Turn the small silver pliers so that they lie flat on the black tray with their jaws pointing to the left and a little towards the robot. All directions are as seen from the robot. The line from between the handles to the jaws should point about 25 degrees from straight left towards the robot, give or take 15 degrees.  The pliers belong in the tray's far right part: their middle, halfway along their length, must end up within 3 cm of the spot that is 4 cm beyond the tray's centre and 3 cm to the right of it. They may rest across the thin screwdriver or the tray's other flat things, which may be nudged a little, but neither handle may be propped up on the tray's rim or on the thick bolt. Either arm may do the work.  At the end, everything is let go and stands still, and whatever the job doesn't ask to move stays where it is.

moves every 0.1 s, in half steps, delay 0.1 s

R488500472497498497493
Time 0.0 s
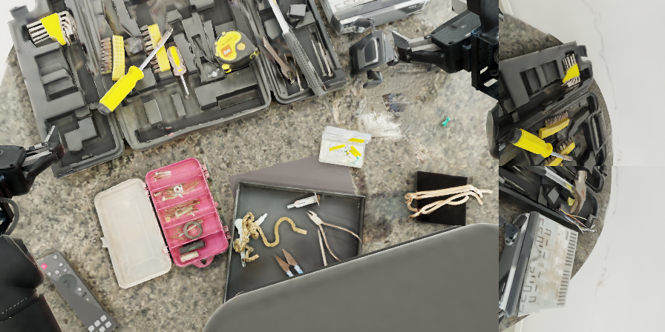C579 R568687348457557570585499553107e596653226 L416690303503558581600496499107e459655189

R477500445493496494493
R470502437493496494495
R471506435491496494492e534488463
R470506431491496494493e541484467
R475506434492494492495
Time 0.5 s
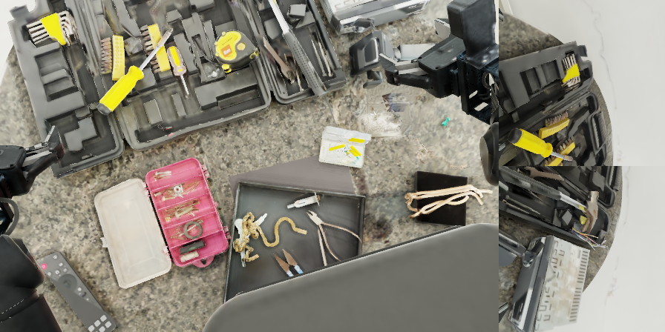C579 R562687334459564565584498555095e599651219 L416690303503558581600496499107e459655189

R471508433491494494492
R471508433491494494493
R473508436491494494495e522488477
R473510436490494491491e523488481
R471512433490494491492
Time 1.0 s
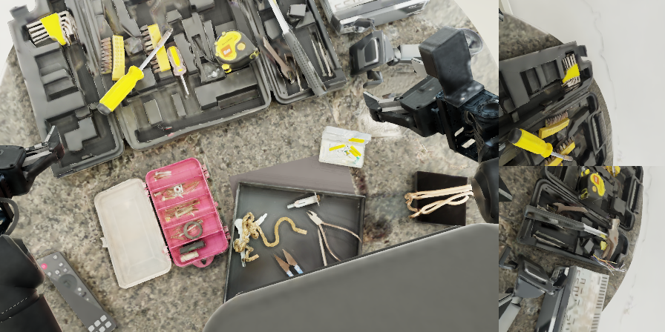C579 R555689318460571558581498559085e603649212 L416690303503558581600496499107e459655189

R470510437491494494494
R473512436489494493490
R471516433490494491491
R470514439491494494494
R470518437489494493490e510494494
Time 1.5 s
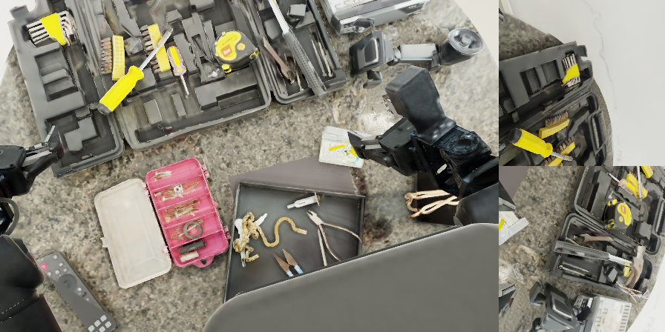C579 R548692302463578550578498563071e604647208 L416690303503558581600496499107e459655189

R473522436488494491491e509496498
R474520440488492491494
R473522442490494491489
R471526441490494491490
R471526441487494493493
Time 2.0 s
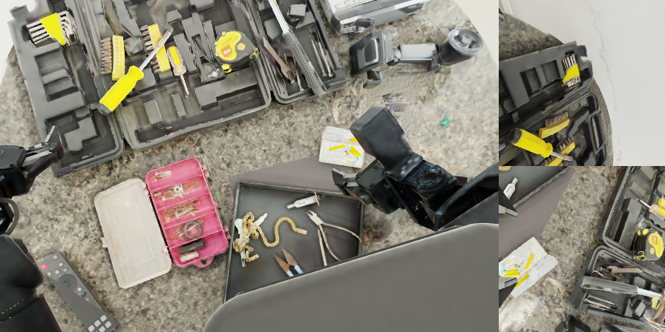C579 R541698287468586540575497566055e604647206 L416690303503558581600496499107e459655189

R473532444486492490491
R474536448488492491492
R477534453490494491495
R487522470493496494500
R487518478493496496500
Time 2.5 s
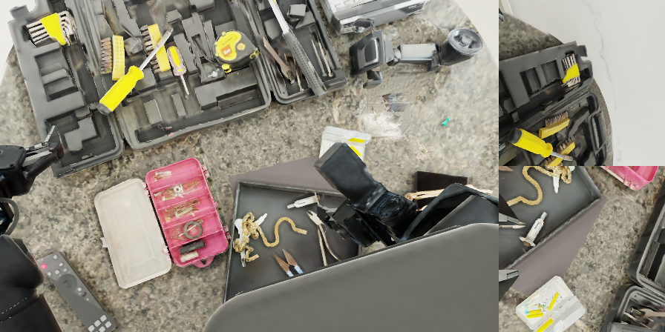C579 R536706274472592529571499571046e600648206 L416690303503558581600496499107e459655189

R490522481493498494500
R490522481495498495500
R492518484495496497500
R493514486495498497500
R494510490
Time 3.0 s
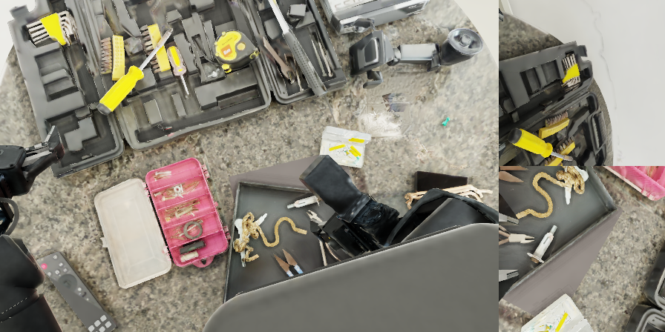C579 R535711270476594524569500572046e598649207 L416690303503558581600496499107e459655189

R494510490497498497500
R496512491e500502510
R494510490497498497500
R499508498
R499504498
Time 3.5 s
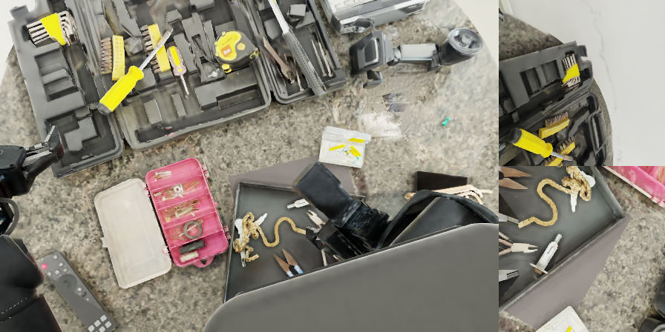C579 R533713268477595522568500573046e598649208 L416690303503558581600496499107e459655189

hold
hold
hold
R492510506497500497475
R486522515494500492475
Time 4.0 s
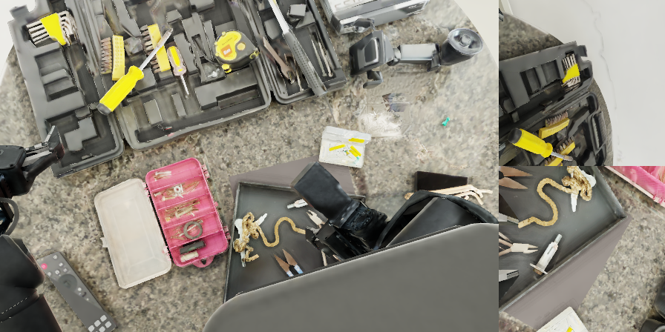C579 R533714268478595521568500573038e595650208 L416690303503558581600496499107e459655189

R486526515493500494483
R484528504493500496500e450508496
R490522500e468504494
R490516498
R500512502
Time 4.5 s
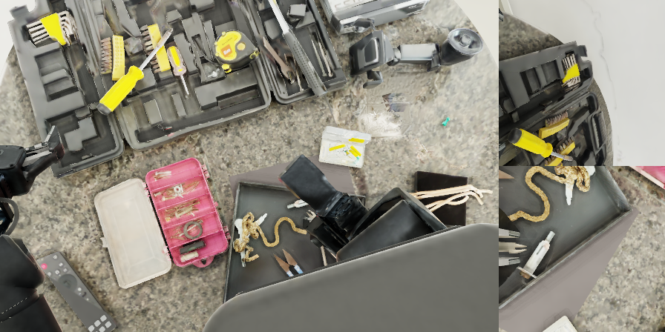C579 R531720270481597518568500573021e588651208 L416690303503558581600496499107e459655189

R502512500
R500508500
R500506498
R500502500500500500479
R500500500500500500479
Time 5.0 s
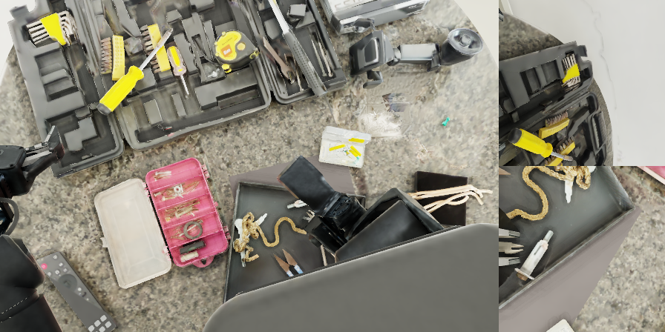C579 R531722270481597518568500573016e587651208 L416690303503558581600496499107e459655189

R500500500500500500489
R500500500500500500489
R500500500500500500489
R502488500
R502476500
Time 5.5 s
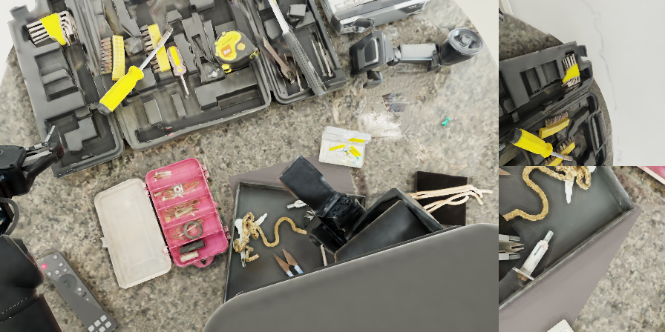C579 R531721269481597517569500573012e588651208 L416690303503558581600496499107e459655189

R494464499502486500490
R489456493502472500490
R486474488500478502490
R491496494500492500490
hold
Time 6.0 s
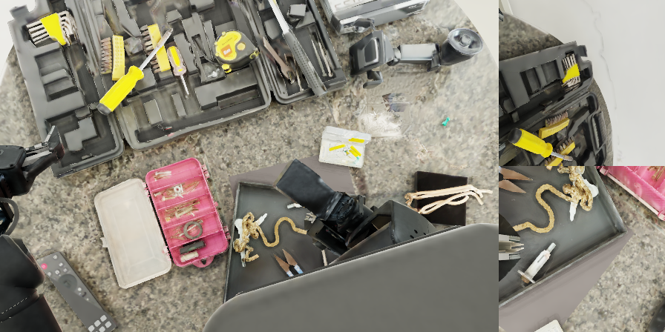C579 R530714268479597515559500581012e590652210 L416690303503558581600496499107e459655189

hold
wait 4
R496498491500484500490
R492498482500466500490
R492498482500460500490
R491498485502460500490
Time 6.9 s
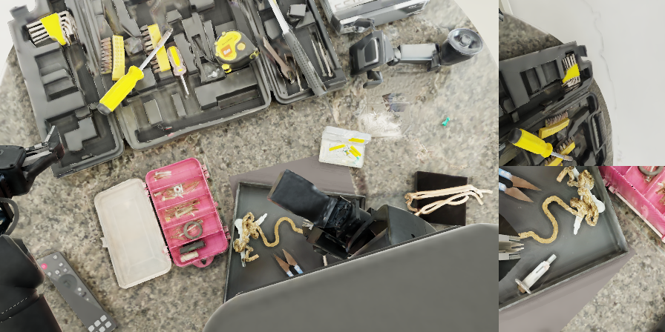C579 R529714265477597511543500590012e595651214 L416690303503558581600496499107e459655189

R491498485502458500490e534496531
R494500484500458500490e529494526
R495506480500460498490
R497506487500462498490
R497506487500460498490
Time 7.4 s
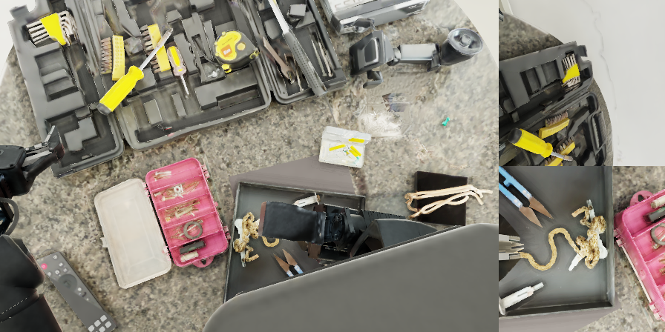C579 R526714261474596502508500600012e604650223 L416690303503558581600496499107e459655189

R497508489502460499490e523492524
R499510489500460498490e519492521
R501512488499462498490
R499510494500462500490
R499510494500460500490
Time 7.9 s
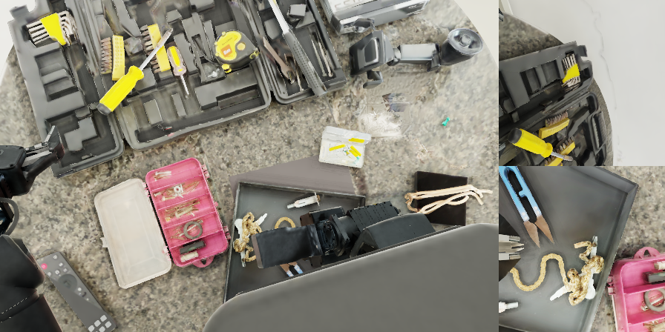C579 R524716258474596494475500597012e608648230 L416690303503558581600496499107e459655189

R503514495500462498490
R503514497500462498490
R502508499500476498490
R503510505500494498490
R502514500
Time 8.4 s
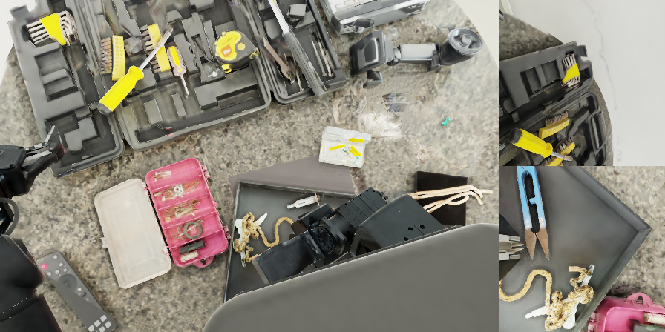C579 R524719256478597487449500586012e611647238 L416690303503558581600496499107e459655189

R500514498
R500508498
hold
hold
hold
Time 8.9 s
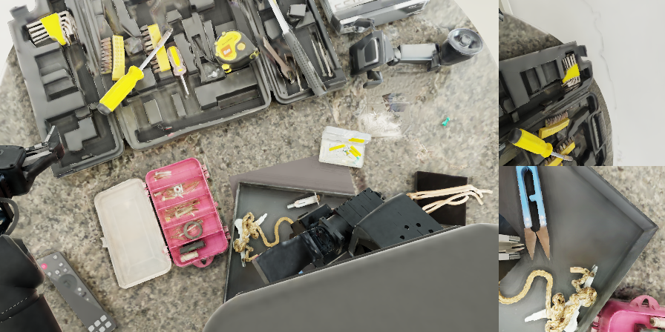C579 R524721257478597487449500586012e611647238 L416690303503558581600496499107e459655189

R500500500
R501502504
R501502504500500500514
R501500502502500500507
hold
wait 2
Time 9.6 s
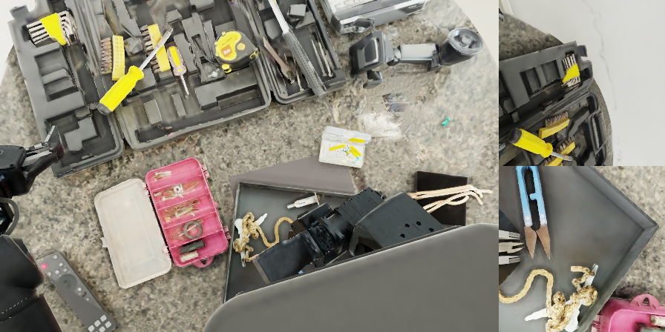C579 R524721257478597487449499586019e611647238 L416690303503558581600496499107e459655189

hold
R500482500
R500464500
R507428506500500500540
R516400512500500500540
R536400528501500502540
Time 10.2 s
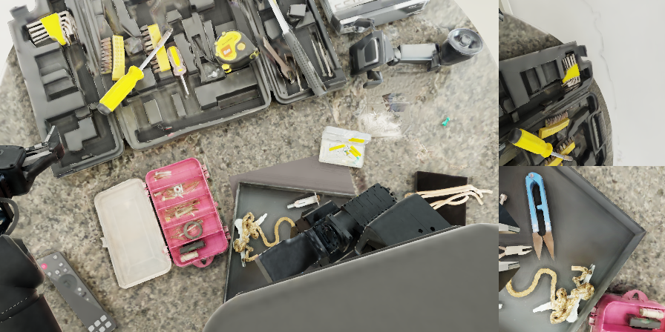C579 R526711257479597487449500586040e613645240 L416690303503558581600496499107e459655189

R554412538501500502540
R540452530502500500540
R513486514502500500532
R502500500500500500516
R500498500500500500506
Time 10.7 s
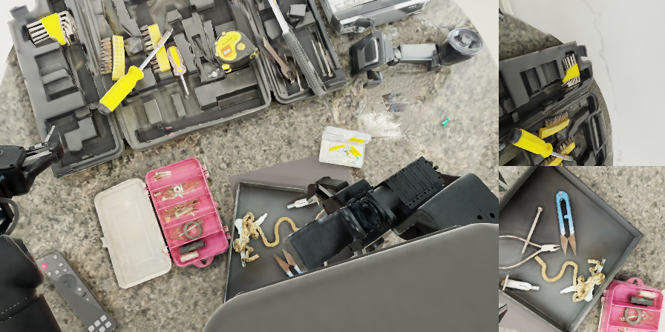C579 R533697262478597487449499586103e621639244 L416690303503558581600496499107e459655189

hold
hold
hold
hold
hold
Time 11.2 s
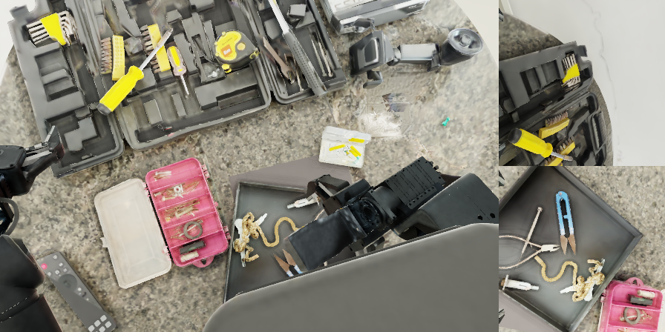C579 R533697262477597487449499586106e621639244 L416690303503558581600496499107e459655189

hold
hold
hold
hold
hold
